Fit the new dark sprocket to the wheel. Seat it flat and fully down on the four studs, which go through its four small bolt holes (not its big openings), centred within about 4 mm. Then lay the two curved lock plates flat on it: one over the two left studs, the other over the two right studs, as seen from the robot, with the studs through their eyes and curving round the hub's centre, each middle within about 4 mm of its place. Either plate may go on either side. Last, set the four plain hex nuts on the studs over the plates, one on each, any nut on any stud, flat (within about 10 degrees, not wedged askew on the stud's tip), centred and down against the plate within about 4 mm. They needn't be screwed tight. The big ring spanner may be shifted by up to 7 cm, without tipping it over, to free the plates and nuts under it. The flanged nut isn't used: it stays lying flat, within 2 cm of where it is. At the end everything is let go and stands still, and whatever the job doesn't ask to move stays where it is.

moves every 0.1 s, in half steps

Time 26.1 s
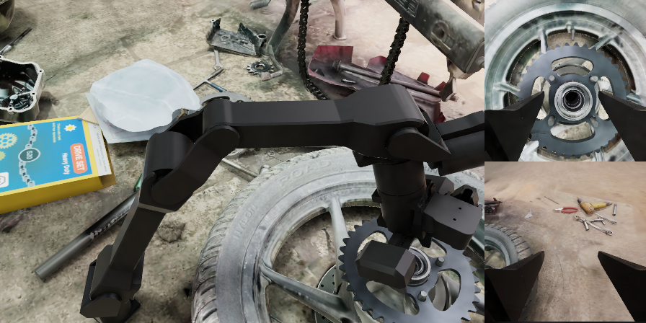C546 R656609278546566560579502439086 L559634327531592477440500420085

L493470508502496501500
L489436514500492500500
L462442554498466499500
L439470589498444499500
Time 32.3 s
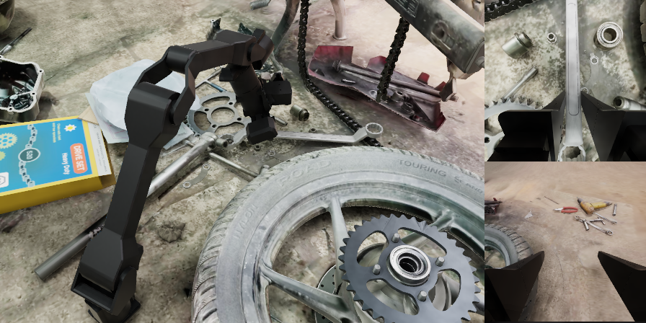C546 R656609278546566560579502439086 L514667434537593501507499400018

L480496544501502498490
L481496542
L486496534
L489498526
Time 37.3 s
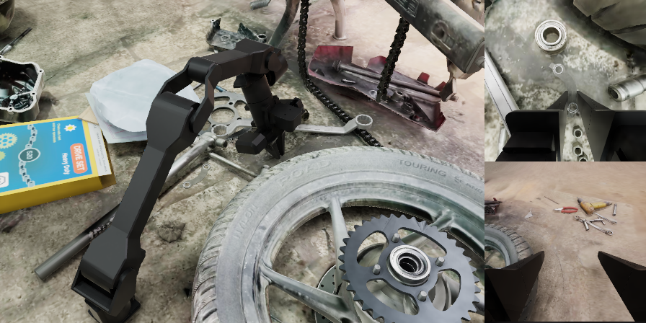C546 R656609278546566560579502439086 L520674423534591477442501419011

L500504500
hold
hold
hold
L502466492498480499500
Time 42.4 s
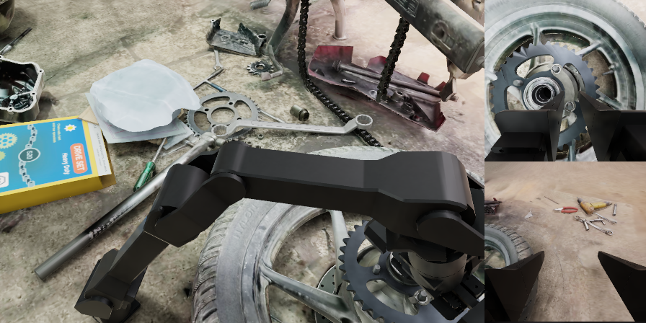C546 R656609278546566560579502439086 L563633319534592521552500415018

L500498504
L488466512500492500506
L475436525502484501500
L441448558500462500510
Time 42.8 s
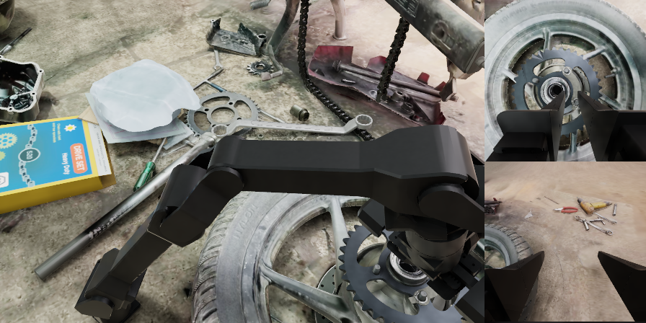C546 R656609278546566560579502439086 L559625323532592525560501420022

L408478589502444501508
L398504602502438501509
L399500600502442501500
L399500597500450500500
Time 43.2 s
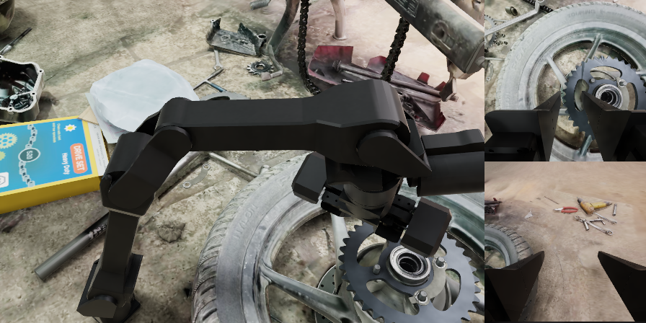C546 R656609278546566560579502439086 L540624343519591537587502450033

L398502599497452501500
L399504597496456500500
L400504599496458500500
L399506597496460500500
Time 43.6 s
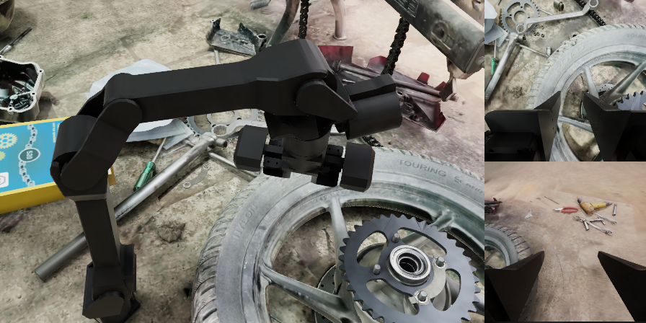C546 R656609278546566560579502439086 L519624364507592539598502479033

L399506597496460500500
L399506597496460500500
L399506597496460500500
L400510596496454500500
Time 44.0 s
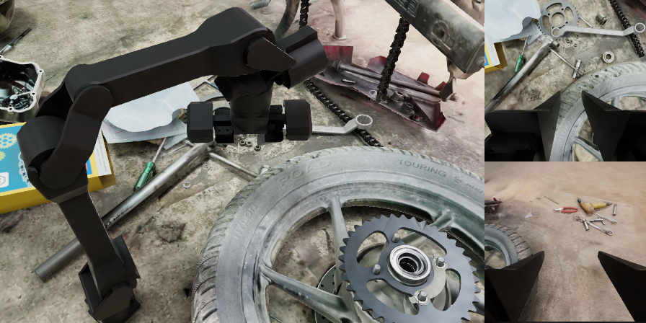C546 R656609278546566560579502439086 L501625381497593537600502504033

L401516597494448499500
L414526584495438497500
L426536572497432498500
L446542554498428499500
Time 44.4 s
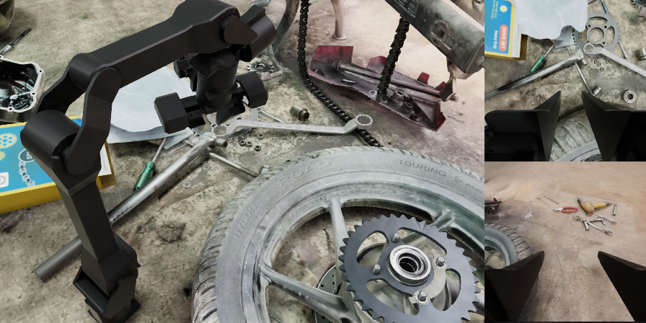C546 R656609278546566560579502439086 L482631400481594529587502549033

L455546543498428499500
L468548530498428499500
L474550524498426499500
L482552517498426499500
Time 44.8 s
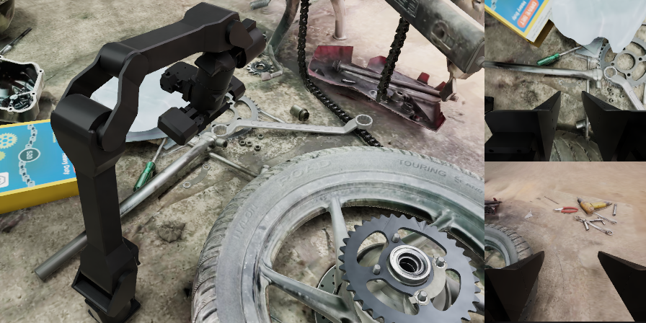C546 R656609278546566560579502438086 L475641406469594516552502585033

L487552513501426498500
L491554506501428498500
L495554504499428497500
L499556502498428499495
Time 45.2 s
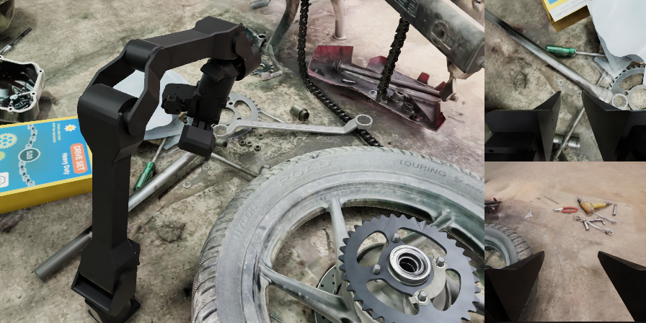C546 R656609278546566560579502438086 L473652408465594500504501600031

L500556500498426499495
L503558495500426500500
L506558494501426498500
L507560492500426500500
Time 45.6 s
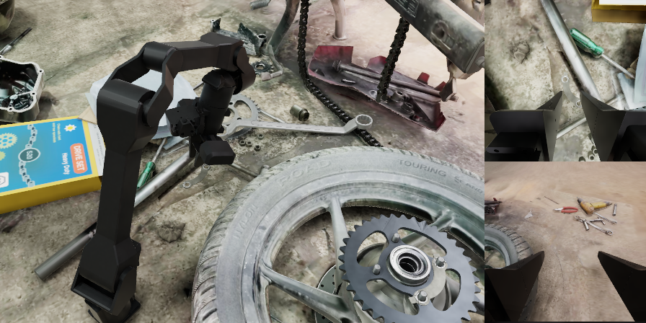C546 R656609278546566560579502438086 L473663407469593484455500589027

L509560494498426499500
L506536494498456499500
L504512498501486498500
hold
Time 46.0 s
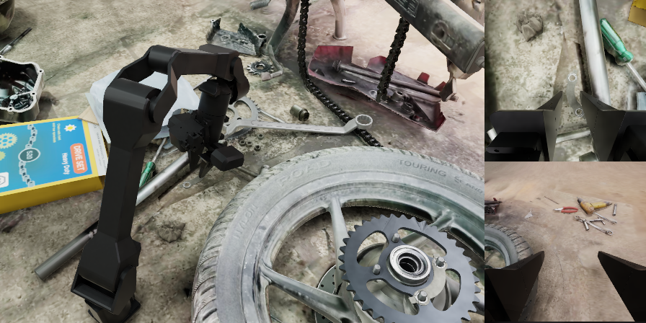C546 R656609278546566560579502438086 L474670407474594476433501574027

hold
hold
hold
L499508497499500502495
L499518495499500502495
